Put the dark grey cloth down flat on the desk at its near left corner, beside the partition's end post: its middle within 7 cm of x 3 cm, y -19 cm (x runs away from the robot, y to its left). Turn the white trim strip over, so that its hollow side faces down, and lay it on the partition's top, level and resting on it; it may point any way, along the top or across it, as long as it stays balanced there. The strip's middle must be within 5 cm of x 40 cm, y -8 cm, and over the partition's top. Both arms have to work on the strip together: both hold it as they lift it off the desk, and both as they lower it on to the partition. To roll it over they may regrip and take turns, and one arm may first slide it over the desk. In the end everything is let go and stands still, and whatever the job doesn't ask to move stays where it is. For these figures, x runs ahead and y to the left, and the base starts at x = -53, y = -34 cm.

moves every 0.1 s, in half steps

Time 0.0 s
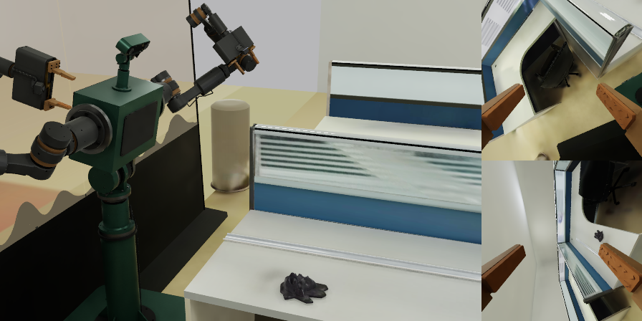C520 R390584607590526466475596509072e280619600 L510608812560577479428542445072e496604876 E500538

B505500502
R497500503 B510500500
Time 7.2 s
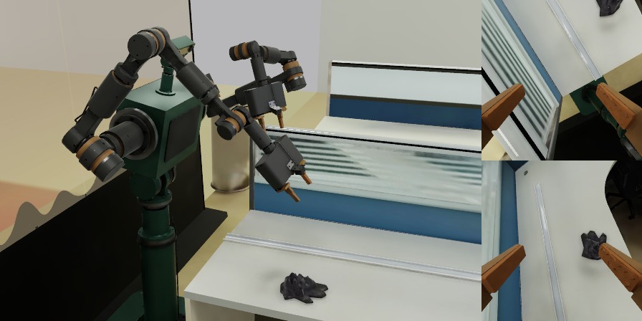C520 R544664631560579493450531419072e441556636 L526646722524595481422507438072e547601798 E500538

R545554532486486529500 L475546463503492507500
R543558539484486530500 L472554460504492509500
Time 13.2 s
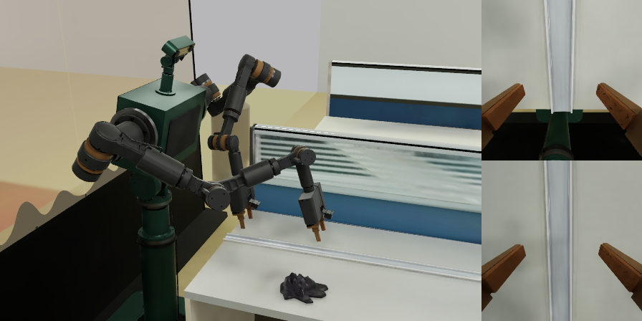C520 R564719668528596490467500406072e477668641 L503718691517598494466500406072e509595748 E500538

R504526505 L503526501503502501500
R504540505 L503540501
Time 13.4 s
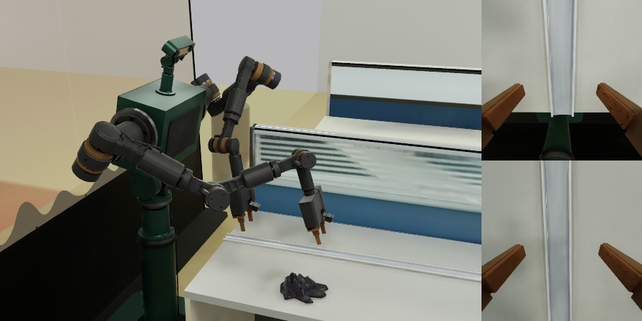C520 R565722668528596489466499406072e476669641 L504721691516598495465501406072e509597747 E500538

R503546503500502500500 L502548499
R501546502 L500548500
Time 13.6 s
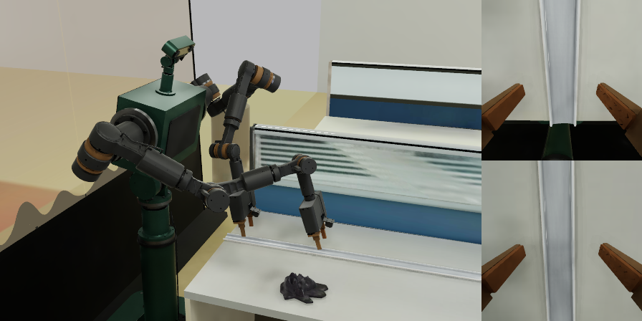C520 R565726668528595489466499406072e476670642 L504725691516599495465501406072e509599746 E500538

R498544501 L498546501
R498536501 L498536501
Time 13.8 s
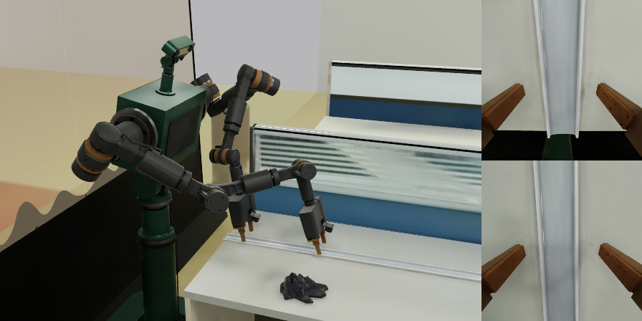C520 R565730668528595489465500406072e475671642 L504730691516599495465501406072e508602744 E500538

R498526501 L499526503
R498516501 L500518500
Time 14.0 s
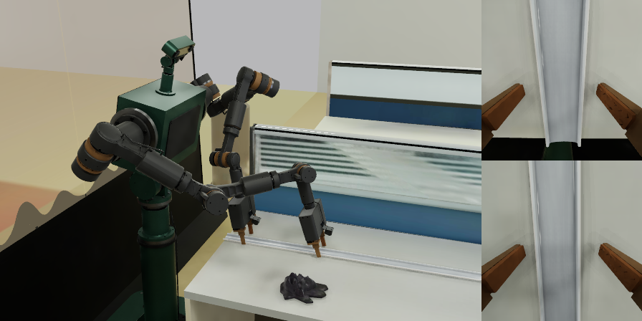C520 R565733668528596489465500406072e475672643 L504733691516599495465501406072e507604743 E500538

R500512500 L500512500
R500506500 L500506500
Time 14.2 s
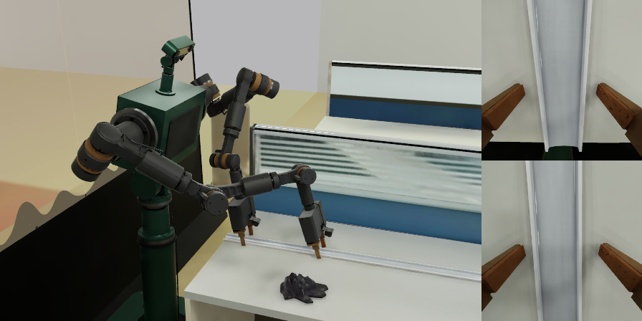C520 R565734668528596489465499406072e475672643 L504734691516599495465501406072e507605742 E500538

hold
hold
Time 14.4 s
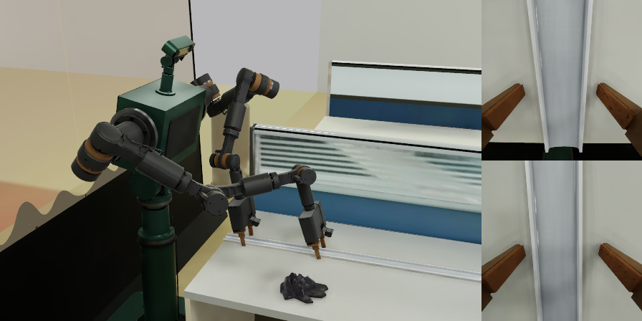C520 R565734668527596489465499406072e475672643 L504734691516599495465501406072e507605742 E500538

hold
R501502504500500500460 L500500500500500500460
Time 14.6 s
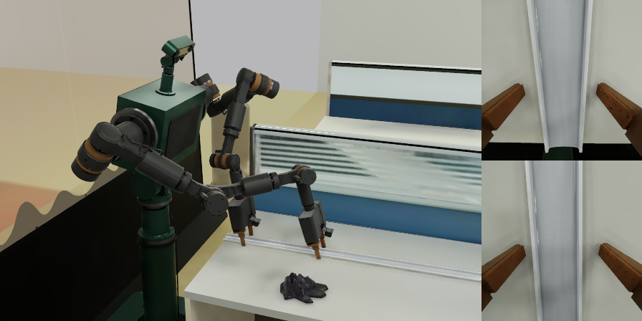C520 R565734669528596489465499406067e475672643 L504734691516599495465501406068e507605742 E500538

R503502507500500500460 L499500498500500500460
R502500506500500500460 L499500498500500500460
